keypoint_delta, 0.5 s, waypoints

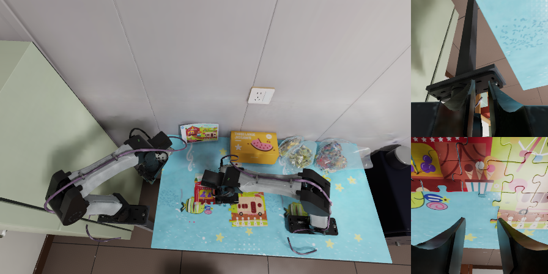R 88 943 187, -1 100 7, 100 1 2, 39. L -223 885 267, 0 100 0, 86 0 -52, 16. Camera 1001, 0 88 47, 100 -1 0

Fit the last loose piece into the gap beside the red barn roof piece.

R513421483474474597534472594 L500500500496500502504500498
